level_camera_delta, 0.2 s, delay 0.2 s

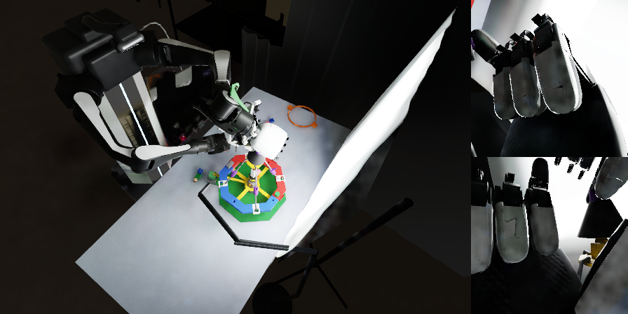R 36 661 536, 9 -62 -78, -97 13 -21, 90, tips 35 125 70, 36 9 77, 23 74 8, 39 72 -5, 53 72 -17. L 81 690 471, -17 99 -3, 93 15 -34, 23, tips 31 -97 71, 31 -47 73, 20 -74 9, 32 -73 -5, 47 -73 -20. Camera 1024, 0 84 54, 100 0 0

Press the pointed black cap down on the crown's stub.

R500500500500500500505t500500500i500501500 L500511503500500499477t500500500r500500500
